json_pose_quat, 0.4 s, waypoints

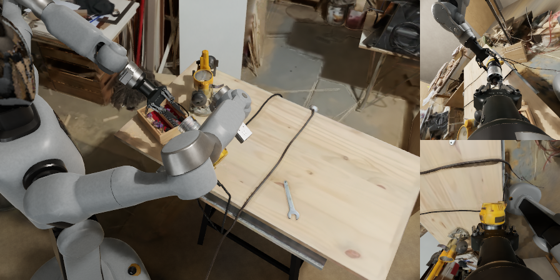R 485 -58 134, -12 38 -92, -95 -31 0, 69. L 451 55 194, 48 -63 -61, -79 -1 -61, 26. Camera 71 -817 1185, 32 56 -76, 87 -50 0
{"right": {"position": [0.485, -0.058, 0.134], "rotation": [0.122, -0.791, 0.576, 0.165], "gripper": 0.069}, "left": {"position": [0.451, 0.055, 0.194], "rotation": [0.009, 0.559, -0.702, 0.441], "gripper": 0.026}}

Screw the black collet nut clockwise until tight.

{"right": {"rotation": [0.121, -0.791, 0.577, 0.165], "gripper": 0.028}, "left": {"position": [0.452, 0.055, 0.189], "rotation": [0.127, 0.482, -0.694, 0.519], "gripper": 0.027}}
